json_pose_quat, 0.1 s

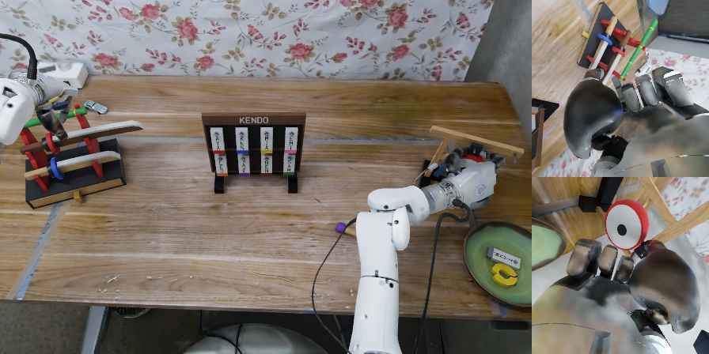R 588 -492 175, 92 -38 -13, 38 92 -2, 22, tips 32 -143 244, 31 -175 243, 29 -143 144, 51 -138 138, 63 -148 117. L 596 388 254, 2 31 -95, 97 23 10, 24, tips -43 152 228, -41 185 228, -14 157 133, 6 160 130, 24 168 117. Camera 32 -28 877, 57 0 -82, -1 -100 0
{"right": {"position": [0.588, -0.492, 0.175], "rotation": [0.646, 0.139, 0.738, -0.136], "gripper": 0.022, "thumb": [0.032, -0.143, 0.244], "index": [0.031, -0.175, 0.243], "middle": [0.029, -0.143, 0.144], "ring": [0.051, -0.138, 0.138], "little": [0.063, -0.148, 0.117]}, "left": {"position": [0.596, 0.388, 0.254], "rotation": [0.090, -0.608, -0.778, -0.132], "gripper": 0.024, "thumb": [-0.043, 0.152, 0.228], "index": [-0.041, 0.185, 0.228], "middle": [-0.014, 0.157, 0.133], "ring": [0.006, 0.160, 0.130], "little": [0.024, 0.168, 0.117]}}

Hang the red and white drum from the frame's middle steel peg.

{"right": {"position": [0.588, -0.492, 0.176], "rotation": [0.646, 0.140, 0.738, -0.136], "gripper": 0.007}, "left": {"gripper": 0.027, "index": [-0.040, 0.184, 0.228]}}
